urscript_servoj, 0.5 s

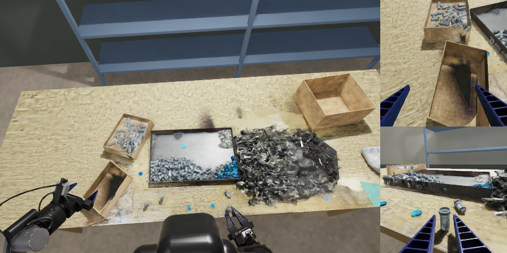R joints 52 -46 21 -126 -19 -40 -95, 215 -199 24, 92 39 6, 39 -92 0, 29. L joints 46 66 58 -123 109 51 117, 335 414 133, 74 -32 -59, -38 -93 2, 103. Camera 62 -37 1105, 48 -1 -88, -7 -100 -2
servoj([0.9090, -0.8028, 0.3695, -2.1987, -0.3257, -0.7015, -1.6558]) # right
rq_move(184) # right
servoj([0.8099, 1.1525, 1.0134, -2.1468, 1.9049, 0.8899, 2.0463]) # left
rq_move(0) # left

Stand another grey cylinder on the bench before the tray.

servoj([1.0752, -0.9382, 0.3084, -2.2908, -0.3188, -0.8064, -1.6238]) # right
rq_move(181) # right
